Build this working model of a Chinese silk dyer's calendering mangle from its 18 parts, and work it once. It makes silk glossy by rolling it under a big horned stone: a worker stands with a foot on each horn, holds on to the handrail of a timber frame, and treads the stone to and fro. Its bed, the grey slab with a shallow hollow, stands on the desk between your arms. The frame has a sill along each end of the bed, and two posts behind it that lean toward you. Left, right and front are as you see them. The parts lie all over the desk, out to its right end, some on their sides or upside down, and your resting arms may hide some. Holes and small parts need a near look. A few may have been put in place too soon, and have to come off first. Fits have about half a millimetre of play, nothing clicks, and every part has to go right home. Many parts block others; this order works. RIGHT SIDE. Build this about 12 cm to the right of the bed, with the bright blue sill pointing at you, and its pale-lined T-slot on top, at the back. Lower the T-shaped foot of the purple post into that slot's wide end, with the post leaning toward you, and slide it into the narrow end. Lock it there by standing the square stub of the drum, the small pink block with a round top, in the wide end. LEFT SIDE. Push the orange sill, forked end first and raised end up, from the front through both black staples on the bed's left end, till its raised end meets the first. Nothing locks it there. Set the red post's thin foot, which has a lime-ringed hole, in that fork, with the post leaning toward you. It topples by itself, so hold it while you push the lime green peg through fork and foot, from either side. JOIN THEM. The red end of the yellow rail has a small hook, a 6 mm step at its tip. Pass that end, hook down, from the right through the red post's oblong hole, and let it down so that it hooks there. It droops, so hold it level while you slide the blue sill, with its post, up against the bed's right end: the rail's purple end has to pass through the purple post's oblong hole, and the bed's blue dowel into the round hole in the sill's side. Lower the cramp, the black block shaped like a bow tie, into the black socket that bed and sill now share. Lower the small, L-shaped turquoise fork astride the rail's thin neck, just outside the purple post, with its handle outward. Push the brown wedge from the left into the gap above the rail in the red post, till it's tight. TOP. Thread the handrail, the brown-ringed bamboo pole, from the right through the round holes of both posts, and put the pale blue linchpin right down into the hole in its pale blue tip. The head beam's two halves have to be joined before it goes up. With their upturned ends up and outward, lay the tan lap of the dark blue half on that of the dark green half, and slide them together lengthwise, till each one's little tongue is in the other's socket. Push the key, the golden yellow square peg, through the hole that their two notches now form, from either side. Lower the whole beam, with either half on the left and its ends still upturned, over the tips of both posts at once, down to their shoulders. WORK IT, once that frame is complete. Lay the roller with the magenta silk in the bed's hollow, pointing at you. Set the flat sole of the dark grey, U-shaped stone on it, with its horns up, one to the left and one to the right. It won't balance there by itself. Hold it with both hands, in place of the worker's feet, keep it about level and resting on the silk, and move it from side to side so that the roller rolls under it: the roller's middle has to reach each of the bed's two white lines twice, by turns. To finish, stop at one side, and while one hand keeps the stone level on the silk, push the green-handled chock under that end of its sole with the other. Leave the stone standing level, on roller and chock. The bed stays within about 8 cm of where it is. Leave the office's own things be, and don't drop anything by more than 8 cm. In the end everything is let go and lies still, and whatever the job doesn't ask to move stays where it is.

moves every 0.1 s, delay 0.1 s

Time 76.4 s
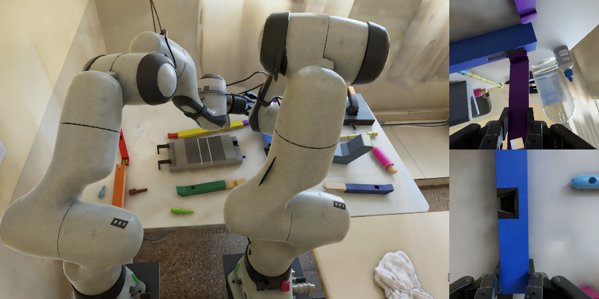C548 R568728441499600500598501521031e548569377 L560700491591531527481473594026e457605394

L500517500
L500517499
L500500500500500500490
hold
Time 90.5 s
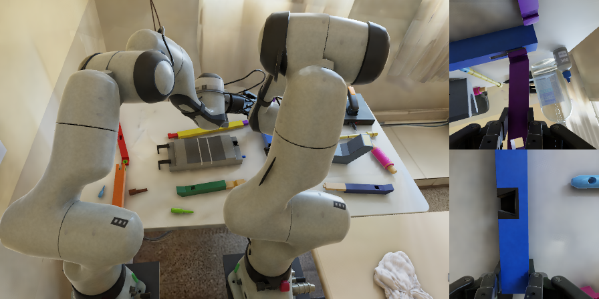C548 R568728441499600500598501521031e548569377 L558699490591531527480476595026e456603394

L502502501
L502501502
L501498501
L500495501
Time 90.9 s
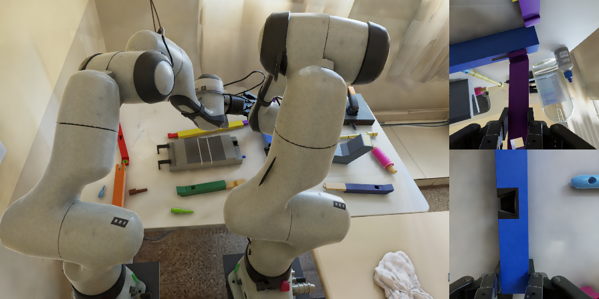C548 R568728441499600500598501521031e548569377 L558700490591530527480475595026e456604394

L501494501
L501494502
L501494502
L501494502
L501494502
L501494502
L501494502
L501495502
L500496502
L499497501
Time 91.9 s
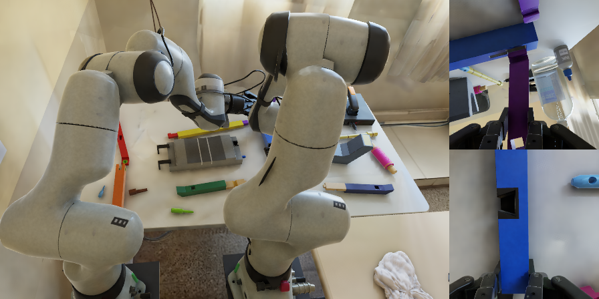C548 R568728441499600500598501521031e548569376 L559699490592529527480475595026e456604394

hold
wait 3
L500502498500503500490
L501504498500505499490
L501506498500505499490
